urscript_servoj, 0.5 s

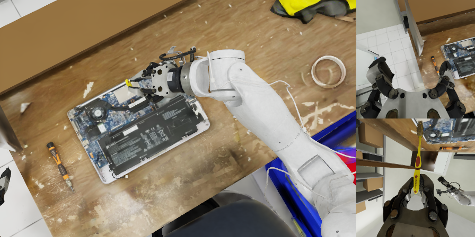R joints -64 -71 73 -98 119 44 -49, 498 -51 181, 46 73 -51, -88 45 -16, 14. L joints 87 -74 -113 -118 56 -24 -64, 465 352 220, 82 -20 -54, -25 -97 -1, 120. Camera 212 -17 1142, 16 -9 -98, -48 -88 0
servoj([-1.1090, -1.2406, 1.2802, -1.7161, 2.0728, 0.7626, -0.8527]) # right
rq_move(224) # right
servoj([1.5154, -1.2985, -1.9661, -2.0662, 0.9847, -0.4221, -1.1119]) # left
rq_move(0) # left

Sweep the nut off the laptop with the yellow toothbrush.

servoj([-1.0464, -1.2787, 1.1732, -1.5509, 2.0697, 0.7040, -0.7550]) # right
rq_move(255) # right
